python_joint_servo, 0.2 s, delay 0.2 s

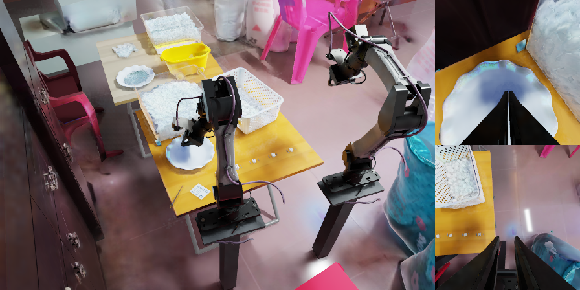R joints -12 68 72 -65 -7 -12, 274 -268 259, 48 2 -87, 3 -100 -1, 23. L joints -7 109 58 -28 -38 -71, 355 289 45, 22 59 -78, 93 -38 -2, 1. Camera -559 448 991, 66 -21 -72, -31 -95 -1
right.servo_j([-0.204, 1.191, 1.255, -1.143, -0.118, -0.207])
right.gripper.move(0.023)
left.servo_j([-0.123, 1.896, 1.008, -0.492, -0.658, -1.239])
left.gripper.move(0.001)

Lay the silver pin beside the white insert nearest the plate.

left.servo_j([-0.231, 1.849, 0.978, -0.732, -0.692, -1.604])
left.gripper.move(0.000)
